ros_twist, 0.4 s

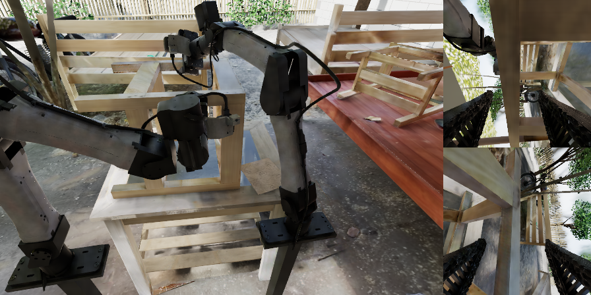R 498 -31 358, 68 60 -43, 55 -2 84, 94. L 176 -52 322, 100 -6 0, 0 3 -100, 76. Camera -345 -37 581, 79 -14 -59, -17 -99 0

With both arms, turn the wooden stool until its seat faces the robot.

right_twist: {linear: {x: 0.030, y: 0.013, z: -0.034}, angular: {x: 0.00, y: 0.00, z: 0.00}}
right_gripper: {position: 0.094}
left_twist: {linear: {x: 0.045, y: -0.003, z: 0.004}, angular: {x: 0.01, y: 0.01, z: 0.02}}
left_gripper: {position: 0.075}
